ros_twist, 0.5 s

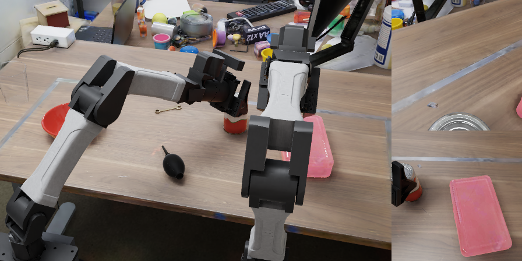R 336 -246 222, 72 0 -69, 2 -100 2, 73. L 553 -101 73, 76 -48 -45, -53 -85 0, 64. Camera -643 -268 896, 78 18 -60, 23 -97 0

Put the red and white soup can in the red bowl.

right_twist: {linear: {x: 0.000, y: 0.000, z: 0.000}, angular: {x: 0.00, y: 0.00, z: 0.00}}
right_gripper: {position: 0.074}
left_twist: {linear: {x: -0.004, y: 0.000, z: 0.109}, angular: {x: 0.02, y: 0.03, z: 0.00}}
left_gripper: {position: 0.024}
